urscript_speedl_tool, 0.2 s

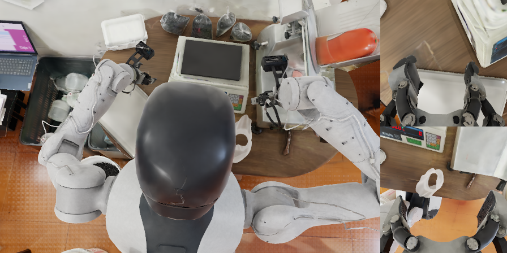R 271 849 357, -4 94 34, 99 0 11, 120. L -166 1076 561, 33 83 45, 79 2 -61, 73. Camera 1198, 1 95 30, 100 -1 0

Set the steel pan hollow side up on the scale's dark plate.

speedl(in_tool([-0.035, 0.005, -0.018, 0.02, -0.32, -0.01]), a=5) # right
rq_move(0) # right
speedl(in_tool([-0.060, 0.037, 0.071, -0.12, -0.22, 0.14]), a=5) # left
rq_move(103) # left
